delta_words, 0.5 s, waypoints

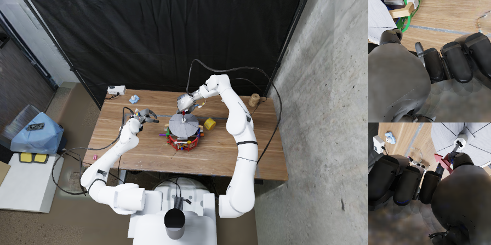R 6 1040 694, -1 93 36, 100 3 -4, 13, tips -68 -151 227, -67 -172 228, -31 -138 134, -12 -143 127, 7 -146 125. L -173 1116 689, 56 83 0, -42 29 86, 31, tips -53 150 220, -53 191 221, -18 147 127, 0 153 117, 17 159 112. Camera 1378, 1 86 51, 100 -1 0

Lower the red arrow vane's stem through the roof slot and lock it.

R down 9 cw 1 close 13i500500500l500500500 L right 0 open 2t500500500i500499500r500500500
